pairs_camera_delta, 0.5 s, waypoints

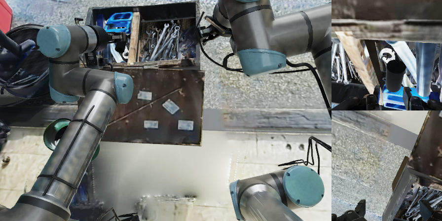R 148 -205 760, 2 4 100, -95 32 1, 88. L -164 -248 922, 34 -27 90, -94 -3 35, 42. Camera 1064, -13 -36 -93

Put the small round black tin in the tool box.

R: position x=+0 y=+0 z=+0 rotation rx=+0.0 ry=+0.0 rz=-0.1 | L: position x=-3 y=-8 z=-25 rotation rx=+0.1 ry=+0.0 rz=+0.0 grip=+46
